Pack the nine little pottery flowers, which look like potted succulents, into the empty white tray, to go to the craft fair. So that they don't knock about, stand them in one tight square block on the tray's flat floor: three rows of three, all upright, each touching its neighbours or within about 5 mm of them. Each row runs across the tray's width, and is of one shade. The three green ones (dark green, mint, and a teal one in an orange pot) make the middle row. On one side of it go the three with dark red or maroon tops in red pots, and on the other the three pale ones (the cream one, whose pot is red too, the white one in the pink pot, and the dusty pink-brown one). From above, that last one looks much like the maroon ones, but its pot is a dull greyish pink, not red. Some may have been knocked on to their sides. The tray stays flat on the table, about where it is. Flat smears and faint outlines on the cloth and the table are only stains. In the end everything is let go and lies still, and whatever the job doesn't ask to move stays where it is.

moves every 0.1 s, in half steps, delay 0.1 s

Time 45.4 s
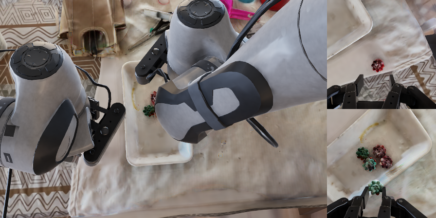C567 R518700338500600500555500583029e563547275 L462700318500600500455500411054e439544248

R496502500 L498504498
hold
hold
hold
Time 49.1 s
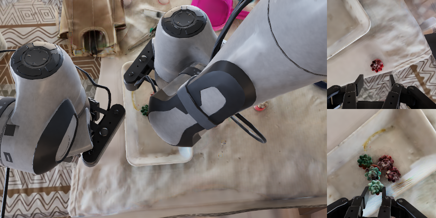C567 R511707338500600500553500585029e559550284 L462701317500600500453500412054e439544249

hold
hold
hold
hold
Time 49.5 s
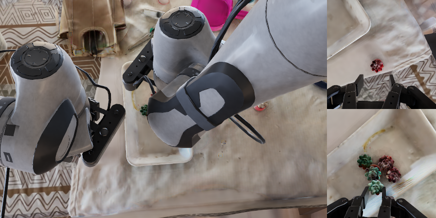C567 R511707338500600500554500584029e558551284 L462701317500600500454500411054e439544249

R508502498500504500490
R512504501500510500490
R512508505500514500490
R508510506500514500490
R502510508500514500490
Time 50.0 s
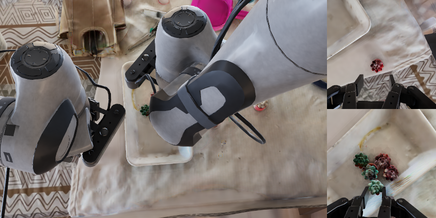C567 R513708338501600500558500581029e558551284 L462701317500600500454500411054e439544249

R495510510502516502490
R491508512502510502490
R489506511502506502490
R489504509 L504512500
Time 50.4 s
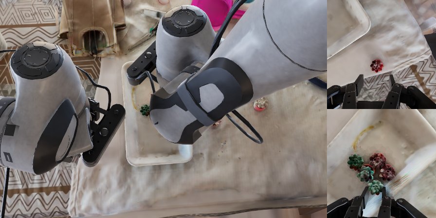C567 R513709339501600499564500577029e558552286 L462701317500600500454500411054e439544249

R491502510 L508526500
R494502506 L510540501
R496500504 L516548503
R496500504 L520546501500500492500
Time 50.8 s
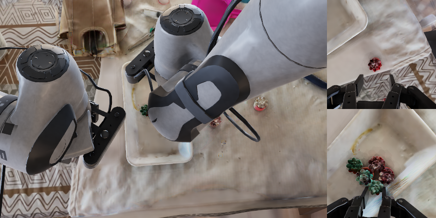C567 R512709340501600499564500577029e557552287 L460703317496600500453498412054e437545253

R496500502 L524542499501498490500
R496500502 L524528501501498490500
L524518503501498490500
R498502502502500502514 L524510503503500490500
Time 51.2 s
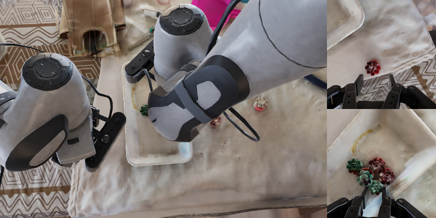C567 R512709341501600499564500577029e557552287 L460708316496600499454497411054e432546263

R500502500500500500506 L522504505504502492500
R502502498500500500506 L518502503504502494500
L518502503504502494500
R502500496 L514504501
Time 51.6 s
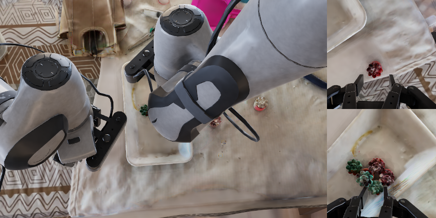C567 R512710341500600500564500577035e557552287 L461709317498600499454499411054e431547265

R504500496 L510504499
R511494487 L506504496500500498464
R519486479 L502502496500500500464
R521474477 L500500498500500500466
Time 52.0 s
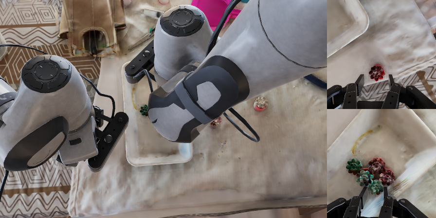C567 R512710340500600500564500577035e557552287 L463709317500600500453500412046e431547267

R521460479 L498500500500500500477
R519448481 L498500500500500500487
R519440483 L498500500500500500487
R537438486 L500484502500500500487
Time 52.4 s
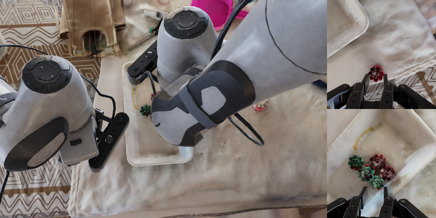C567 R513707339500600501565499576035e559551284 L463709317500600500453500412031e431547266

R555438491 L500468504
R580446496498496500519 L505448520
R596454499498496500519 L502434534502508506490
R598462499496496500517 L500430540501510510490
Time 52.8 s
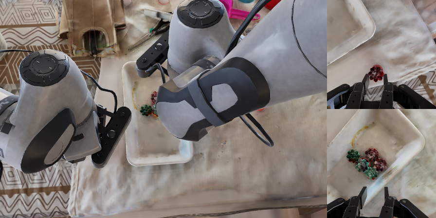C567 R519701340500600501565499576042e562547277 L466706318504600500455501411031e433546263

R600468499496496500508 L513434557500512508490
R600472499 L529444566500512506490
R600474499 L540452572496512504490
R572478494 L531468550494508502490
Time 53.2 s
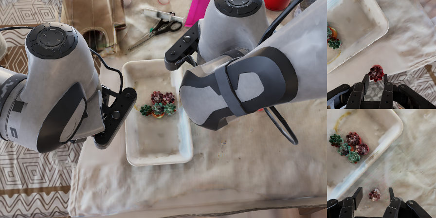C567 R533698343501600501565499576055e567546273 L468698327501600503451503413031e437545255

R572480496 L533480554494506502490
R574482496 L537490560492506500490
R588482499 L544494572492506500490
R570484496 L537498558490504497490
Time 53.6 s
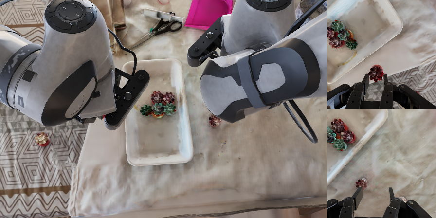C567 R544698345501600501565498576055e569545271 L473694336499600504447503415031e435546260

R570486496 L539506562490504497490
R566490496498494502500 L539512560490504497490
R568490498498494502500 L541512560492504500490
R560490497 L539512552492502500490
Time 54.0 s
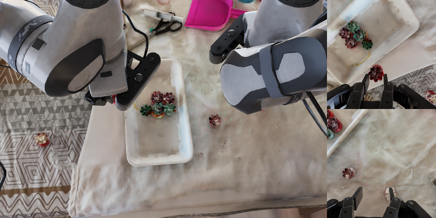C567 R555698346501600501565499576055e572545271 L478694345500600503444503417031e430549271

R552494499 L536514542492502502490
R542498496 L530516534494502502490
R534500496 L525516527494500502490
R530502498 L519514523494500504490
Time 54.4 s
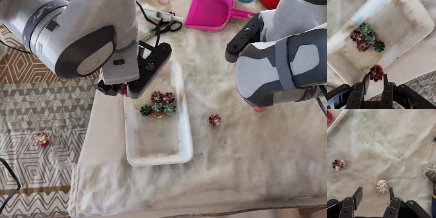C567 R562698347501600500565499576055e573545271 L484696351501600502443503418031e428553280

R526502499 L513512521496500504490
R520502499 L507506516
R516508499 L503508510
R514512499 L502510506e493514522
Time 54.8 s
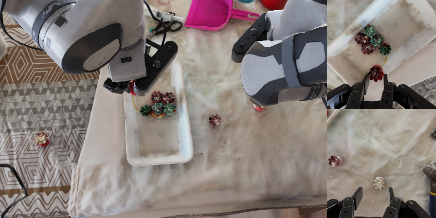C567 R565698347501600500565499576055e574545271 L487698353502600502443502418031e427555284

R514516499 L504512504e495514522
R512516499 L504510504
R512512499 L504506504
R510506499 L502502506
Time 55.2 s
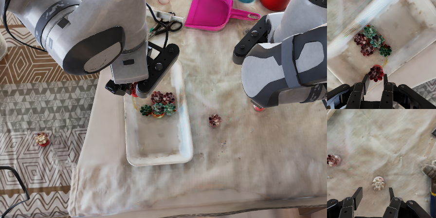C567 R566700347501600500565499576055e574545273 L488700353501600501443502418031e427556286

R510502501 L500498508
R508500500 L498496508
R508500500 L496496508
R506500500 L496496506
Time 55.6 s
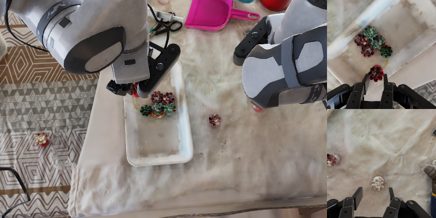C567 R566701347501600500565499576055e574545274 L488700353501600501443502418031e427557286

hold
hold
R496500498
R494500498
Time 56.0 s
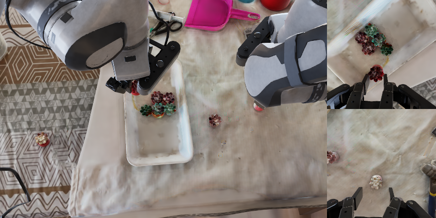C567 R567701347501600500563499577055e574545274 L487700354500600500443500418031e427557287

R496500498
hold
hold
hold
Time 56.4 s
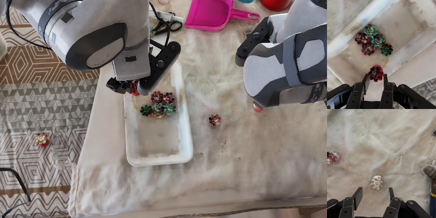C567 R567701347500600500563500577055e574545274 L488700354500600500443500418031e427557287

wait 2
L502512498
L506524494
L508534494
L510540495498502498490
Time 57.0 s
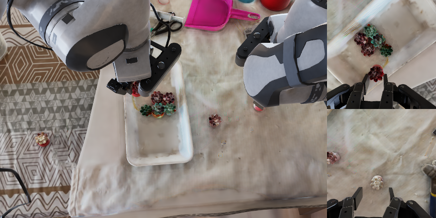C567 R567701347500600500564500577055e574545274 L488701353499600500443500418031e427558288

L510536501
L510532505
L512522505
L516514501
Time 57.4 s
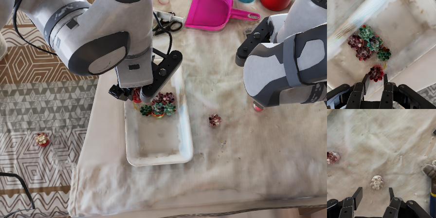C567 R567701347500600500564500577055e574545274 L488705351499600498442498418031e427560291

L520510497
L520510495
R498514502 L518510495
R498528504 L514510497
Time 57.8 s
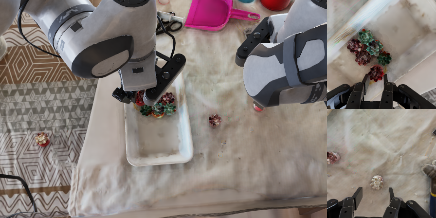C567 R567701347500600500564500577055e574545274 L490706350499600498442497418031e428561292

R498540502 L512510499
R500550500 L508508498
R500548500 L506508500
R500542500 L506508500
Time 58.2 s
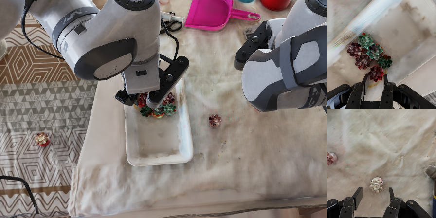C567 R567705346500600501563499577055e573546278 L491707349498600498442497418031e428561292

R500530502 L504508502
R500518504 L504508502
R500510506 L504506502
R500508508 L504506502
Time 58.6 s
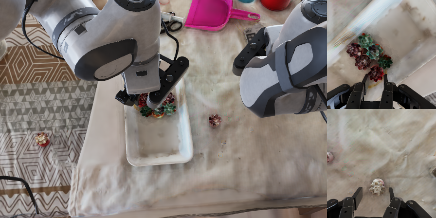C567 R567708346500600500563500577055e573548282 L492707349499600498442498418031e428561292

R500506508 L504506500504500498514
R500508508 L500504496502500498510
R500508508 L500502496502500500510
R500506508
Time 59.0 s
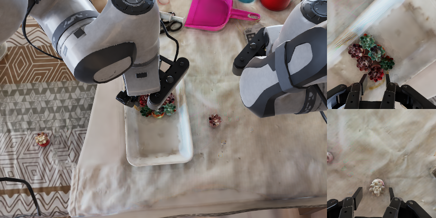C567 R567709346500600500563500577055e573548282 L492708350500600500442500418040e429561293

R500506506500500500464 L496498502
R500504502500500500464 L494498504
R500502500500500500466 L486490499
R500500498500500500476 L482482495
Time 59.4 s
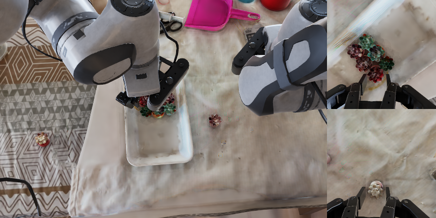C567 R567710347500600500563500577038e573549284 L492709350500600500442500418041e429561292

R500498500500500500485 L480472493
R500498498500500500487 L478460493
R496484498500502500487 L480450493
R494468496500502500487 L482444493
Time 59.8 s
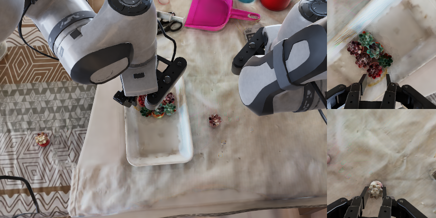C567 R567710347500600500563500577031e573549284 L491706350500600501443501418041e429560290

R473448489500510500490 L469448484498496500500
R453430477498520500490 L453452473496490502500
R447430473498522500490 L449462471496490502500
R432434462500528500490 L434468462496484504513
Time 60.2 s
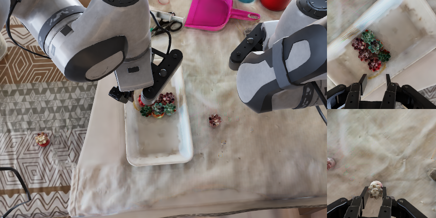C567 R564706347500600500566500575031e572547280 L488701349501600501446502416041e428556285

R424442454500532500490 L424472458496480502514
R419450446498534500490 L416474454498476502511
R415456443498536500490 L410476451500474502500
R413462443498540500490 L406478451500472502500
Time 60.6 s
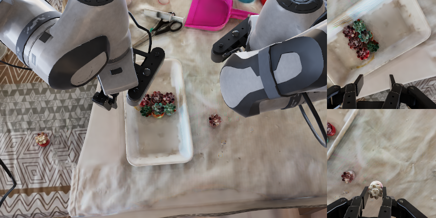C567 R552699344500600501576500565031e571545271 L479698345501600499457500410055e427551277

R419468446498538498490 L408480451502472502500
R419474446498540498490 L408484453502470504500
R419478448498540498490 L406486453502470504500
R423480450498540498490 L412488455502472504500
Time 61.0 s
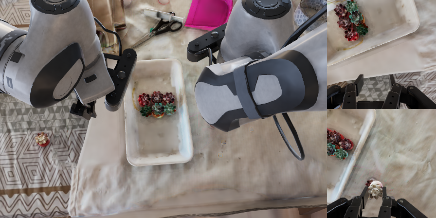C567 R538696339499600501586500551031e569544266 L466697339502600499474499404054e430547266

R420484452498538498490 L412490455504472504500
R418486454498538498490 L412492457504472504500
R416488458498538498490 L410494457502472504500
R414494461498538498490 L410498457502472504500
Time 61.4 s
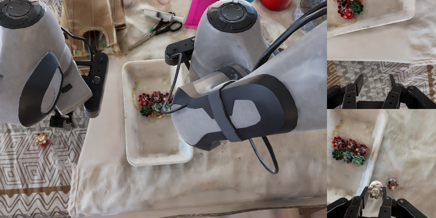C567 R525695333499600501594500535031e566544264 L454696332501600499491499400054e435545256

R418500466496536498490 L416502460502476502500
R427504470496532498490 L428504462500480502500
R443508477494524498490 L446504469500484500500
R455512484496518498490 L459506474500488500500
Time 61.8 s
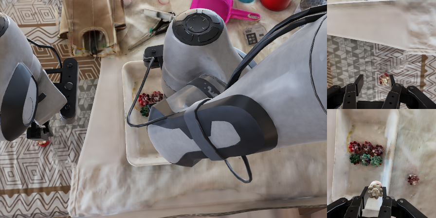C567 R513695329498600502598501520031e564544264 L441697327500600500506500400054e438544250

R464514490496514496490 L467508478500492500500
R470516492496512496490 L473508481
R472514495498510496490 L477508483498496498500
R476514495498508496490 L479508487
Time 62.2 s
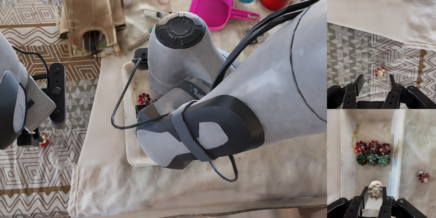C567 R507696327498600500599502514031e562545268 L436698325499600501511501401054e438544249

R482510495500506496490 L486504491
R488510499 L490508491
R490512501 L494514494
R490516505 L494518492
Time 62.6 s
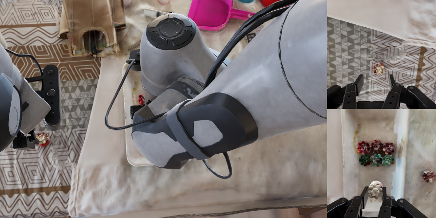C567 R505698327499600500599501512031e561546271 L434699324499600501514501401054e437544249

R492516504 L496518492
R496512504 L500516494
R498508502 L502514496496506498500
R500504502 L504510496496506498500
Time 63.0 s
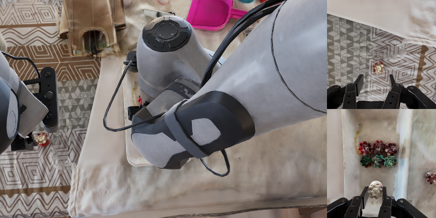C567 R504699328499600500599501512031e560547273 L433700323499600501515501401054e437544250

R502502504 L504508496496506498500
R504502502 L506508498
R502502502 L504506498
L504504500
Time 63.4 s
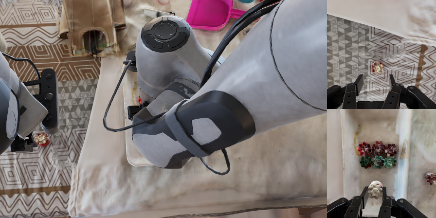C567 R504700328500600500599500511031e560547274 L433701322499600500513500401054e436544251

L504502502
L504500504
L504498504
hold
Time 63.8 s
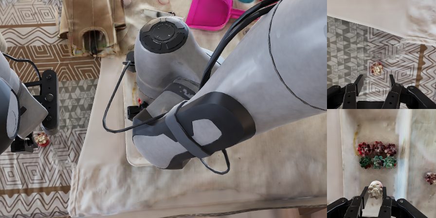C567 R504700328500600500599500511031e560547274 L433701322500600500512500401054e436544252

hold
hold
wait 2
R502510502
R502522506
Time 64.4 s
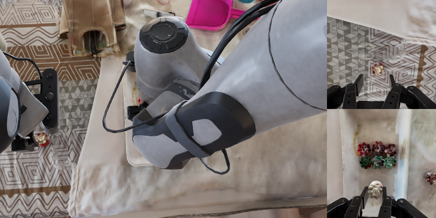C567 R504700328500600501599500511031e559547274 L433701323500600500512500401054e436544252

R502532506
R498538508
R496536506
R494530504
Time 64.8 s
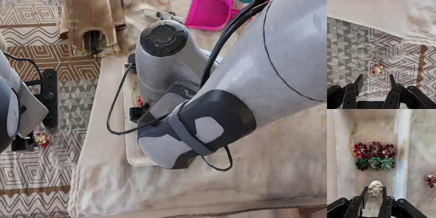C567 R505704329501600500599499511031e559548278 L433701323500600500512500401054e436544252

R493522510
R491514516
R491508520
R491506520
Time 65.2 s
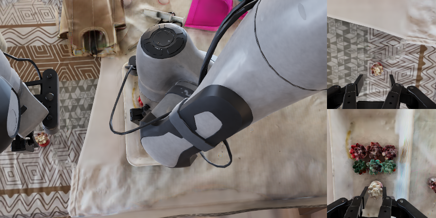C567 R505707330501600500599499511031e557550282 L433701323500600499512499401054e436544252

R493506518
R493506514
R495504512
R495504510
